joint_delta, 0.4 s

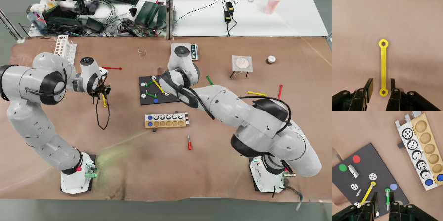R joints 107 40 -65 -105 46 126 139, 405 15 193, 11 13 -99, -91 41 -4, 23. L joints -37 9 22 -149 -3 156 -28, 425 438 53, -1 2 -100, 28 -96 -2, 32. Camera -300 28 1286, 45 0 -89, 0 -100 0

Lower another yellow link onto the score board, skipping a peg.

R500500500500500500500499 L500492499482491517512501
